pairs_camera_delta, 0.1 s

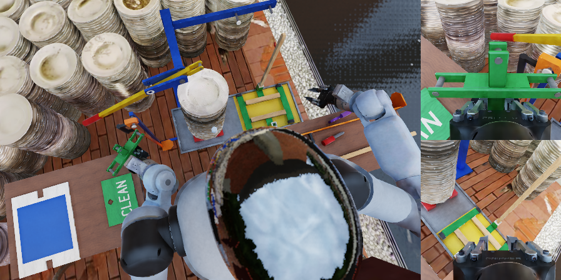R 426 -203 1018, -33 -30 90, 47 -88 -12, 33. L -327 59 946, -58 -22 79, 54 -83 16, 28. Camera 1474, 0 -23 -97

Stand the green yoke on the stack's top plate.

R: position x=+6 y=+11 z=-9 rotation rx=-1.4 ry=+2.1 rz=-3.4 grip=-1 | L: position x=+16 y=-23 z=-3 rotation rx=+1.2 ry=+1.3 rz=+3.7 grip=-28
